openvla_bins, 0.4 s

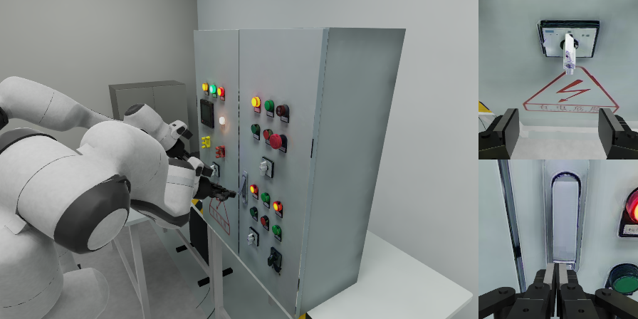R -30 117 1039, 76 22 61, 53 32 -79, 1. L -174 31 1183, 51 59 63, 55 34 -76, 56. Camera 835, 0 -92 -38

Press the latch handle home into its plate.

137 124 129 129 130 127 0 127 128 128 128 128 128 168
